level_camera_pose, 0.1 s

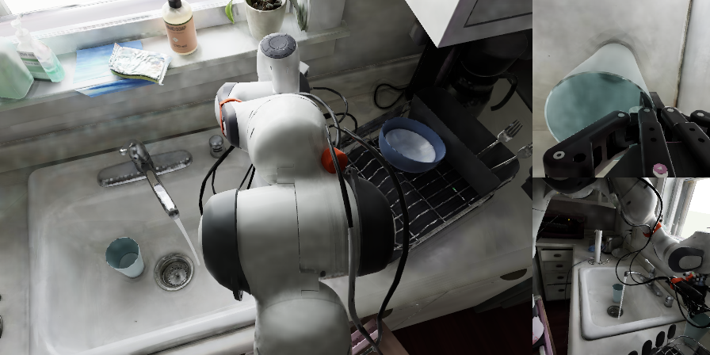R 34 887 654, 4 98 17, -97 8 -24, 4. Camera 993, 0 87 49, 100 0 0
R508722413504598517403508476004

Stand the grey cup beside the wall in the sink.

R508715413504598517403508476000
